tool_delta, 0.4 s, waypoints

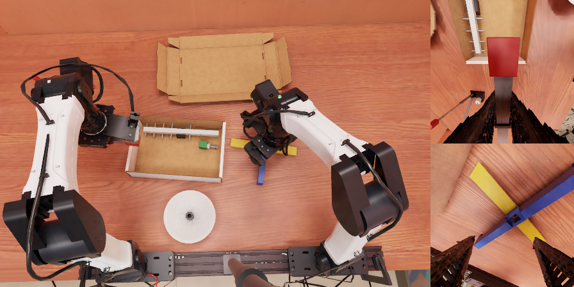R 137 821 262, -5 100 -8, 78 9 63, 90. L -277 722 267, 1 100 2, -8 2 -100, 20. Camera 885, -1 95 33, 100 1 0

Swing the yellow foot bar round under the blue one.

R505514486490503505501 L499507510496501500487
